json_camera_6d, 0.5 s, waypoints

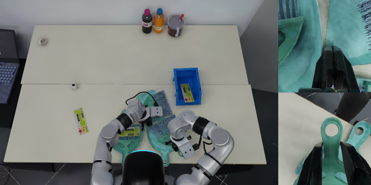R 170 240 1015, 17 64 75, -88 44 -18, 23. L 55 156 1139, 40 56 73, 5 78 -63, 0. Camera 1117, -2 -41 -91
{"right": {"position": [0.170, 0.240, 1.015], "rotation": [0.442, 0.634, -0.635, -0.882, 0.438, -0.176], "gripper": 0.023}, "left": {"position": [0.055, 0.156, 1.139], "rotation": [0.914, -0.286, -0.286, 0.048, 0.779, -0.626], "gripper": 0.000}}

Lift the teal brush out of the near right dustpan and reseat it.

{"right": {"position": [0.154, 0.250, 1.020], "rotation": [0.299, 0.698, -0.650, -0.946, 0.306, -0.107], "gripper": 0.000}, "left": {"position": [0.024, 0.112, 1.077], "rotation": [0.921, -0.282, -0.269, 0.057, 0.780, -0.624], "gripper": 0.000}}
